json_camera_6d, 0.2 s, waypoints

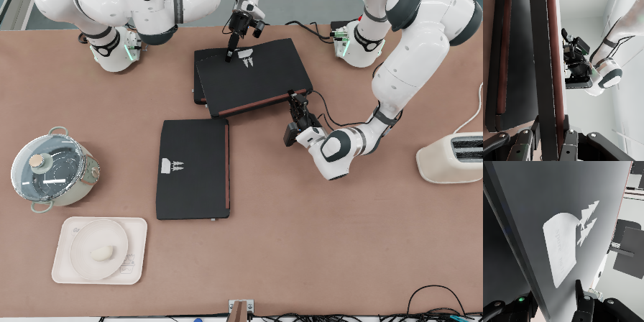R -55 -400 1144, -33 94 13, 9 17 -98, 44. L 183 -245 1075, -39 -85 36, 2 -40 -92, 29. Camera 1052, -2 -34 -94
{"right": {"position": [-0.055, -0.400, 1.144], "rotation": [0.940, 0.311, 0.139, 0.090, 0.167, -0.982], "gripper": 0.044}, "left": {"position": [0.183, -0.245, 1.075], "rotation": [-0.919, 0.352, -0.177, 0.022, -0.402, -0.915], "gripper": 0.029}}

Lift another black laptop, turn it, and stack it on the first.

{"right": {"position": [-0.064, -0.433, 1.163], "rotation": [0.873, 0.465, 0.144, 0.070, 0.172, -0.983], "gripper": 0.009}, "left": {"position": [0.151, -0.262, 1.091], "rotation": [-0.959, 0.247, -0.140, 0.036, -0.383, -0.923], "gripper": 0.000}}
